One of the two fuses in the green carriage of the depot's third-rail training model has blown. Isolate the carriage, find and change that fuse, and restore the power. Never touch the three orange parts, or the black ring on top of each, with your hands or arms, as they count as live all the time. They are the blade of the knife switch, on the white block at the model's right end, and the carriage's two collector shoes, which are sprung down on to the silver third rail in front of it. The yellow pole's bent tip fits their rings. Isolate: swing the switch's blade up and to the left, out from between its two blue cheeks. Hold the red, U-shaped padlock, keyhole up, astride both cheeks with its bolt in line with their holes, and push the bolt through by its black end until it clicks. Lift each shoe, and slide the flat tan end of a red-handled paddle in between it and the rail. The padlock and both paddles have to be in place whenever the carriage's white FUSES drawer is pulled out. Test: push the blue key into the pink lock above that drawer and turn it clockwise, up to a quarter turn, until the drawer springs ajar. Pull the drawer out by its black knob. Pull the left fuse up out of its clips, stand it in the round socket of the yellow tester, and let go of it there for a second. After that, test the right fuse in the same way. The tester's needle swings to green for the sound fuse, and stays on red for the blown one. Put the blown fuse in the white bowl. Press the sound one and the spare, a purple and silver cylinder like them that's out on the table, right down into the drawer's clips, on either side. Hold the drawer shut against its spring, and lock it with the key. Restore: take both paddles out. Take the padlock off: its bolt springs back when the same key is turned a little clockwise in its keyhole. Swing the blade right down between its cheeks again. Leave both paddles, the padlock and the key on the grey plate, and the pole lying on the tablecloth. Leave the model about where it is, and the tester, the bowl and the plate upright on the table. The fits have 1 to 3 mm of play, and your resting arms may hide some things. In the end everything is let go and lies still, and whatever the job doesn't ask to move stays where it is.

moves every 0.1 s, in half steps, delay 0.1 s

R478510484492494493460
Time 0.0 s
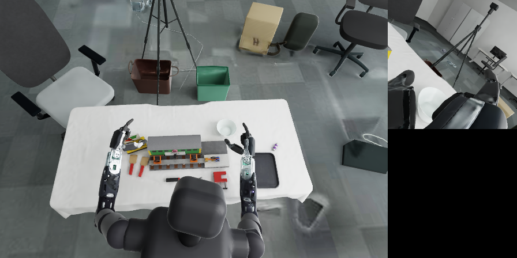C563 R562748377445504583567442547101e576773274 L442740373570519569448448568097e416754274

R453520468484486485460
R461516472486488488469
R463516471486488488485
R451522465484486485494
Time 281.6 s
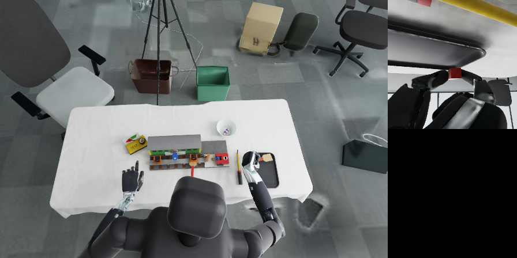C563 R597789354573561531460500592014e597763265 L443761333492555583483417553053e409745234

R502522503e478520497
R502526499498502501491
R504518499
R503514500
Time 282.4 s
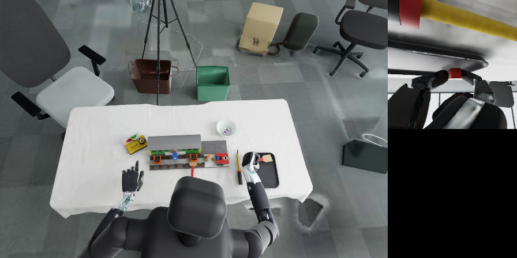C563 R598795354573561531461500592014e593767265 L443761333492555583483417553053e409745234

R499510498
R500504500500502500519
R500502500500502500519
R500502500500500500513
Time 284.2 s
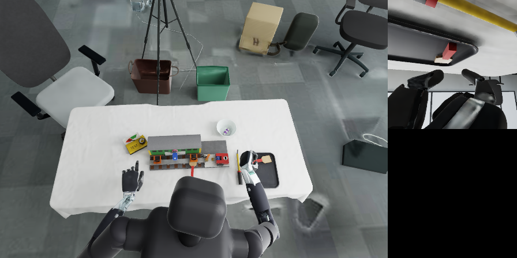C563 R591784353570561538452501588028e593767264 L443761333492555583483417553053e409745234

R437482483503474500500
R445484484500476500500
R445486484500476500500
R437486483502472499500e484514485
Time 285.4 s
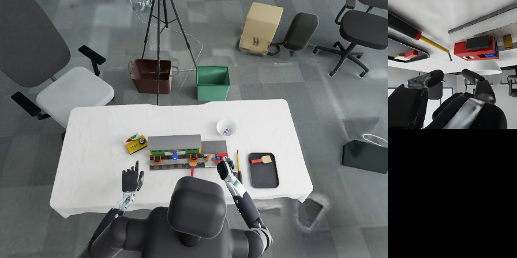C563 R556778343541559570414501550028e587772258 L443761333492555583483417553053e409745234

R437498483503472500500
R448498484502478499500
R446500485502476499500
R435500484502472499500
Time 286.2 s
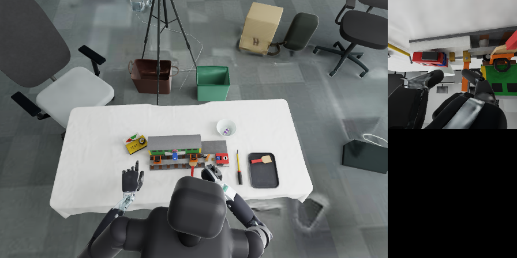C563 R532779337514557581401501516028e586772261 L443761333492555583483417553053e409745234

R448508487500476500500e506492528
R445510487502476499500e504490532
R450510487502478499500
R472504493502488499500
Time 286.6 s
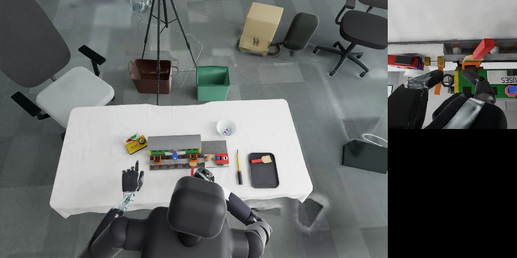C563 R521781334500556583400501499028e586771266 L443761333492555583483417553053e409745234

R478504494502490499500
R472506493500488500500
R472506493500488500500
R479504496500490500500
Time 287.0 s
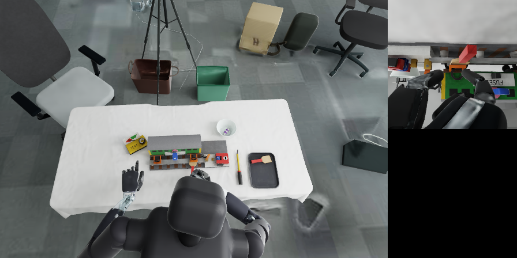C563 R515782333492556583401502489028e585771269 L443761333492555583483417553053e409745234

R484504495500494500500e503494518
R485502496502494499500e503492518
R489502498500494497500
R490502497
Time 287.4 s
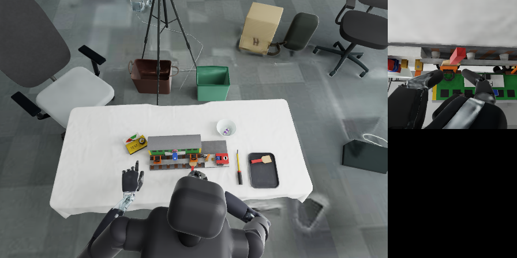C563 R512783332489556582401502485028e585770271 L443761333492555583483417553053e409745234

R488502497500494500500
R488504497500494500500
R494502499
hold
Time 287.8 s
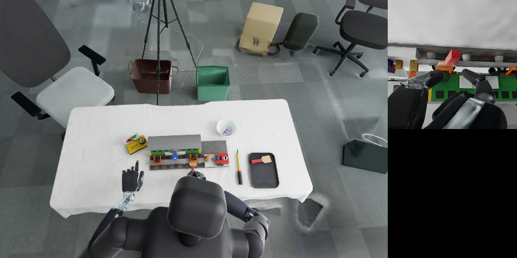C563 R510783332486556582402502482028e585770272 L443761333492555583483417553053e409745234

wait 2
R499514506
R498528514
R500528513
R500520507
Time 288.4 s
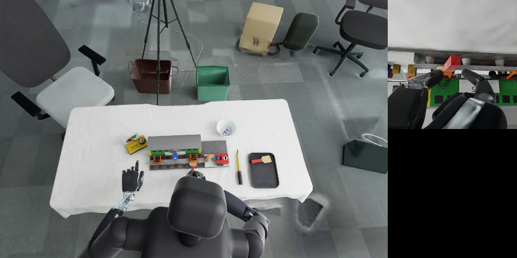C563 R509787333486556582402502482028e584770272 L443761333492555583483417553053e409745234

R499518506
R499520506
R500512503500500500476
R500502500500500500476
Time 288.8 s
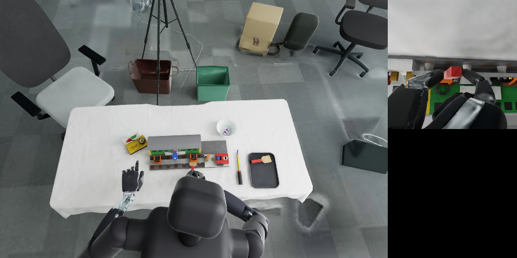C563 R509791334486556582402502482023e584770273 L443761333492555583483417553054e409745234

R500500500500500500492
hold
hold
hold
R500500500500500500491
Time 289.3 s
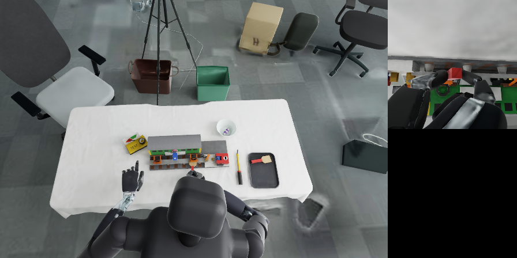C563 R509791334486556582402502482015e584770273 L443761333492555583483417553054e409745234

R500500500500500500491
R500500500500500500491
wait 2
R501498482
R501498462
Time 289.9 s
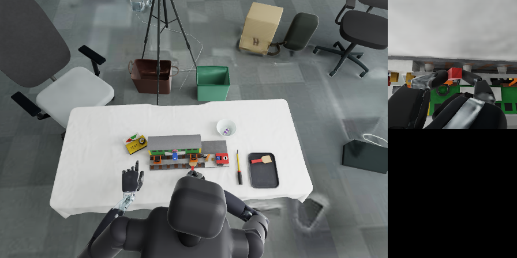C563 R509791334486556582402502482015e584770272 L443761333492555583483417553054e409745234

R503498450
R504498452
R504498472
R501484482
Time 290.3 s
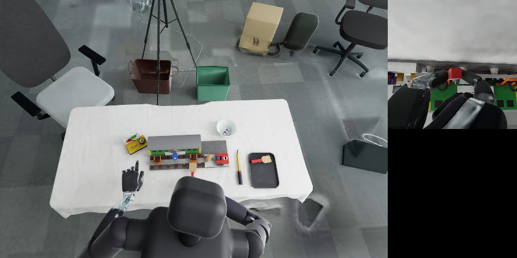C563 R510790325486556582402502481014e586771267 L443761333492555583483417553054e409745234

R503468480
R500458483
R500454490
R500470497
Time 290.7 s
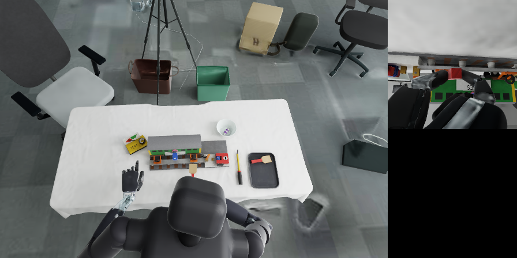C563 R510784322486556582402503482014e587771266 L443761333492555583483417553054e409745234

R500490500
hold
hold
R530496497500514500491
R560494497498526501491
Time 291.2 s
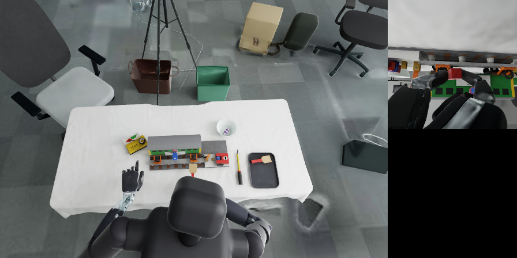C563 R512781322489556582401502486014e588770264 L443761333492555583483417553054e409745234

R555498496498522501491
R556498498498524501491
R567496499498528501491
R557498499498524501491
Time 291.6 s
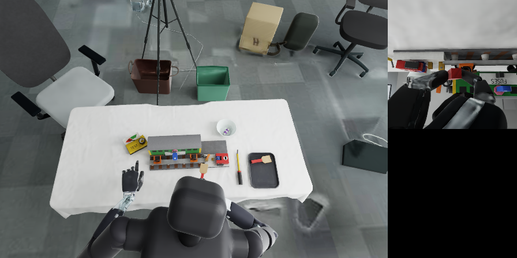C563 R525780322504556583400501504014e592769257 L443761333492555583483417553054e409745234

R556500501498524501491
R565500503498528501491
R554500502497522500491
R555500503497524500491e502498463
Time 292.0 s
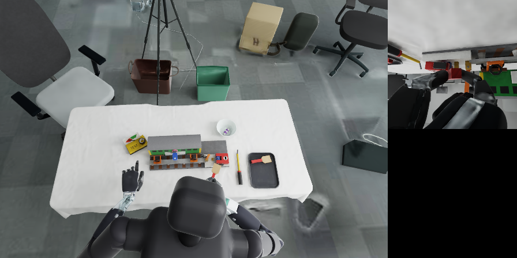C563 R537780322518557580402501521014e596767250 L443761333492555583483417553054e409745234

R566500508498528501491e499498458
R556502505498524501491
R555502506500524500491
R564502512498528501491
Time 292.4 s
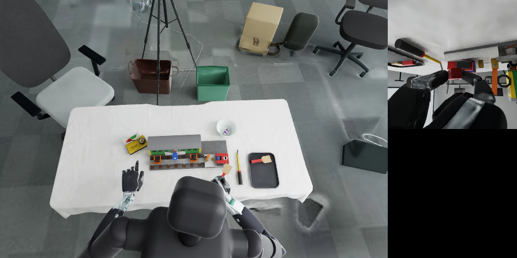C563 R549780324532558575408500539014e596766245 L443761333492555583483417553054e409745234

R556502511498524501491
R557504512500524500491e484508479
R565508516498528501491e479512479
R555508513497524502491
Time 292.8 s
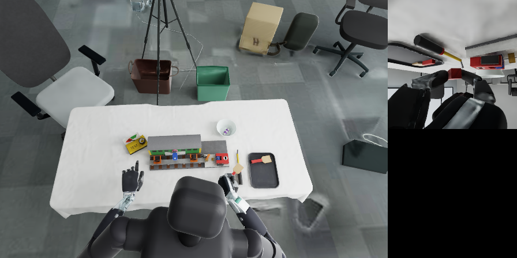C563 R561781327545558568417500556014e595766242 L443761333492555583483417553054e409745234

R556508515497524500491
R564508519497528500491
R556508518498524501491e477516500
R556508521501524502491e471520505
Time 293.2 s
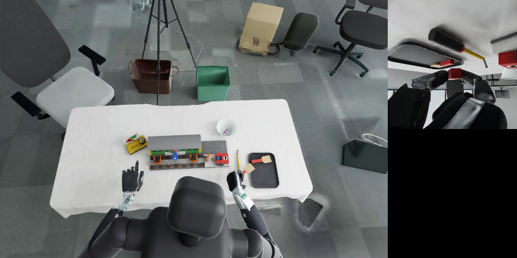C563 R572782330555559559427501568014e593768241 L443761333492555583483417553054e409745234

R561510524500528503491
R558508524498524501491
R556510528498524501491
R561512531498526501491e471520532
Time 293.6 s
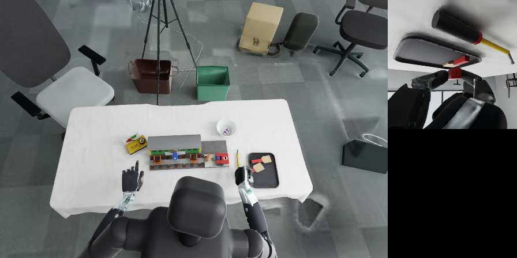C563 R584784334564560548440500580014e589771244 L443761333492555583483417553054e409745234

R557510532500524500491e467522533
R550516530500522503491
R545520526498520501491
R539518521500516500491
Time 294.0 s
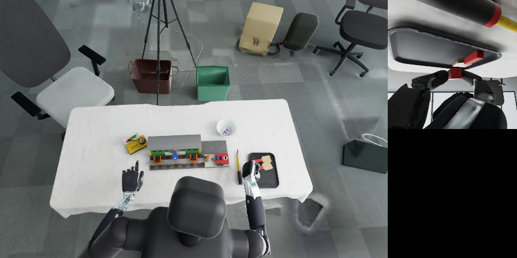C563 R596788341571561534456501590014e584774250 L443761333492555583483417553054e409745234

R528512514500512500491e476510518
R513516508500506500491e472514509
R501522502
R502522499
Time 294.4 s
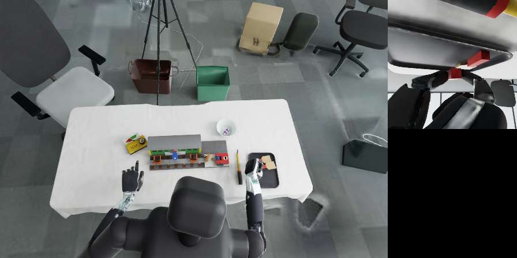C563 R600790343573561531460501592014e581775253 L443761333492555583483417553054e409745234

R503518500
R502516499e486506501
R500512500e483506500
R500512500
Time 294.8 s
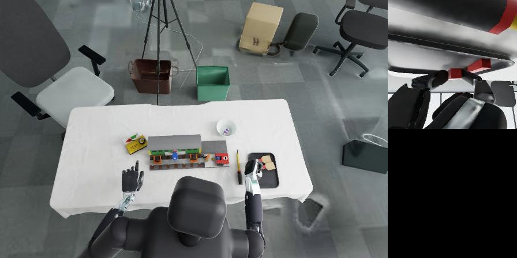C563 R600794343573561531461500592014e579776253 L443761333492555583483417553054e409745234

R502512499
R502514499
R502508499500502500519
R500504497500502500519
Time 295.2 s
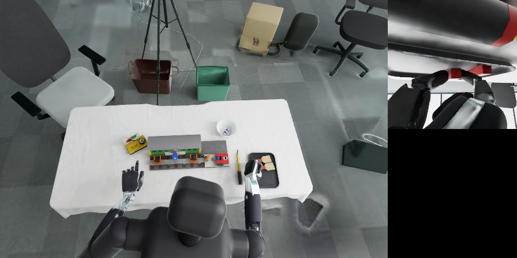C563 R600796343573561531461500592014e579776253 L443761333492555583483417553054e409745234

R499502498500500500513
hold
hold
hold
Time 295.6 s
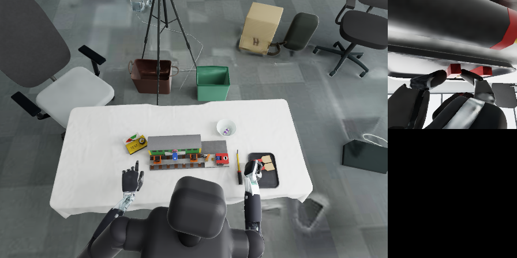C563 R600796343573561531461500592019e578777253 L443761333492555583483417553054e409745234

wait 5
R499466498
R496432498
R472426486503488508524
R445436471506476515524
R441452465506476515512e476508465
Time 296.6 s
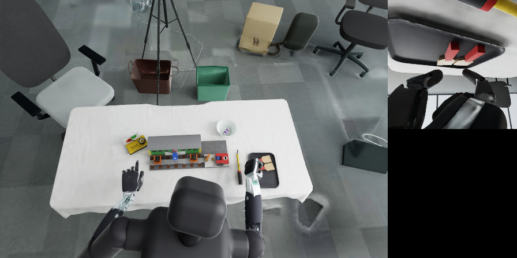C563 R594783340566565538453497588039e578777251 L443761333492555583483417553054e409745234

R444464469505478514500e477506470
R449472473504480512500
R447472477506480508500
R441472479506478508500
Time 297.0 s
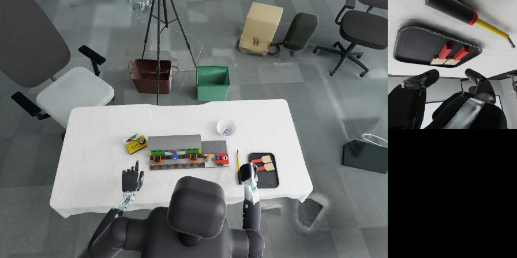C563 R583776334554568550440489579040e575777245 L443761333492555583483417553054e409745234

R437472480506476508500
R464484489504486505500e520492490
R462486493502488503500e526490495
R447480493504482499500
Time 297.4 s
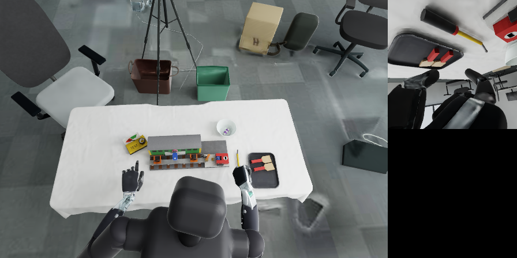C563 R573772332545568558431485571040e576777243 L443761333492555583483417553054e409745234

R431474492507478502500
R460484493503488500500
R459484496504488499500e516496508
R442480499506482498500e519496515
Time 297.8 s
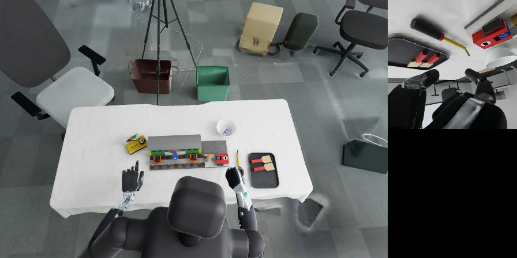C563 R562769330537566565423482562040e577777244 L443761333492555583483417553054e409745234

R432478499508478497500
R460484500506488501500
R458486501504488499500
R441482502508482497500
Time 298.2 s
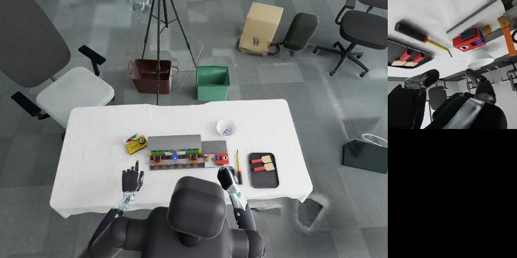C563 R551765330530564571417481552040e578777247 L443761333492555583483417553054e409745234

R430480503508480497500
R457488503503488498500
R456492505505488496500e499500528
R442494506506484495500e498500537
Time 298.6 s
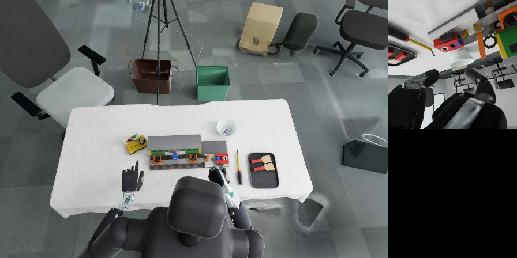C563 R539762331522560577411481541040e576777253 L443761333492555583483417553054e409745234

R432492509505480494500
R458494507502488496500
R458496507504488495500
R442500509505484494500
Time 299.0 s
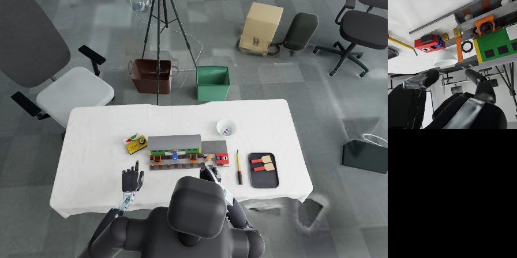C563 R529761332517557580407483531040e574778259 L443761333492555583483417553054e409745234

R428500512507480492500
R456500508504488495500
R457504510502488493500
R441508515503484490500
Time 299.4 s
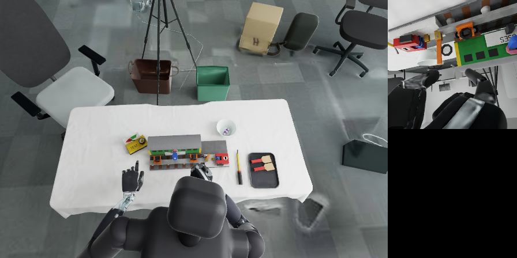C563 R517762334510554584403487520040e570777266 L443761333492555583483417553054e409745234

R430508518504482489500
R458504511504488495500
R458508511502488493500
R445516517503486490500
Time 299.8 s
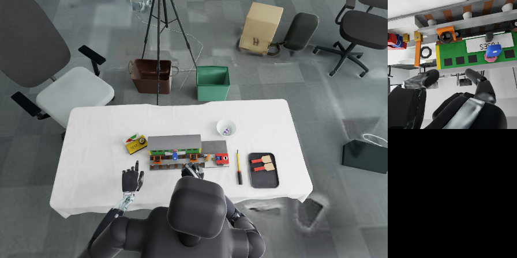C563 R507763336504552585401492510040e567776272 L443761333492555583483417553054e409745234

R438516517504484489500
R460510513502488493500
R468508511501492494500
R468512511502492493500
